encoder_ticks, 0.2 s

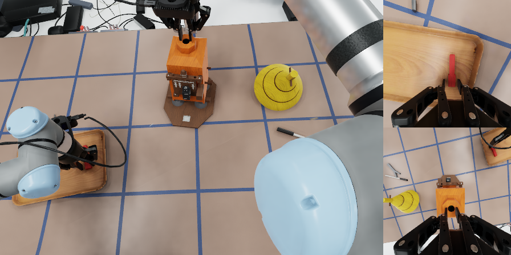R joints 110 -51 44 -85 -91 -150, 678 10 298, 0 -1 -100, 18 98 -1, 25. L joints -73 -99 -136 -35 91 -1, 409 367 24, -3 1 -100, 31 -95 -2, 36. Camera 166 -19 798, 42 4 -91, -3 -100 -5
3301,1468,2547,1084,1011,340,25,1223,920,503,1651,3082,2033,36

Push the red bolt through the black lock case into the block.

3301,1468,2547,1084,1011,340,24,1222,911,500,1662,3082,2033,36
